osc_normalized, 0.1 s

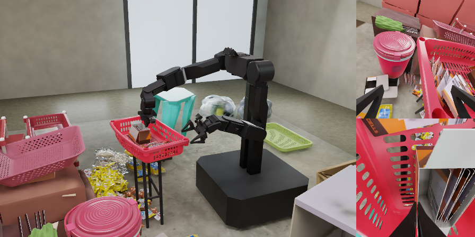R 591 -96 81, 6 -19 -98, 99 12 4, 1. L 448 240 127, 94 3 -35, 14 -95 27, 99. Camera 1013 1695 797, -31 -89 -34, -94 33 0

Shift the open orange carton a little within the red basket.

[-0.034, -0.025, 0.000, 0.010, -0.008, 0.093, 1.00, 0.000, 0.000, 0.000, 0.000, 0.000, 0.000, -0.98]
